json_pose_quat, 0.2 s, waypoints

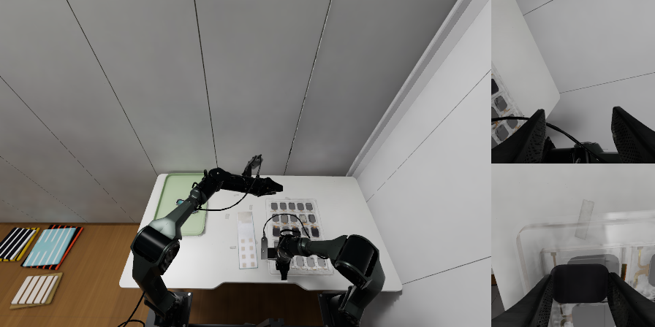R 168 -110 27, 0 0 -100, 100 -5 0, 42. L 322 -65 371, 5 -95 -31, -33 -31 89, 47. Camera -78 52 977, 65 0 -76, 1 -100 1
{"right": {"position": [0.168, -0.110, 0.027], "rotation": [0.001, 0.724, 0.690, -0.001], "gripper": 0.042}, "left": {"position": [0.322, -0.065, 0.371], "rotation": [0.573, 0.801, -0.122, 0.121], "gripper": 0.047}}

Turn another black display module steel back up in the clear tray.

{"right": {"position": [0.178, -0.103, 0.057], "rotation": [0.002, 0.736, 0.676, 0.029], "gripper": 0.031}, "left": {"position": [0.281, -0.054, 0.389], "rotation": [0.592, 0.798, -0.098, 0.062], "gripper": 0.046}}
